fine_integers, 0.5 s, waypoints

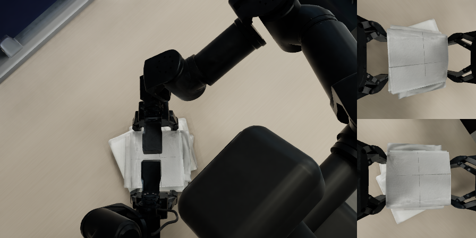R 313 -20 63, -20 19 -96, 69 73 0, 83. L 186 108 69, 20 -20 -96, -72 -70 0, 84. Camera 158 44 1168, 12 -12 -99, -70 -71 0
31281,-1978,6288,-10633,-26725,-1478,8346,18593,10781,6910,27670,-11699,3992,8357

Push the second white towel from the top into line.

33640,-19,6184,-7510,-27678,-1069,8358,18438,9303,6941,29056,-8505,4358,8358
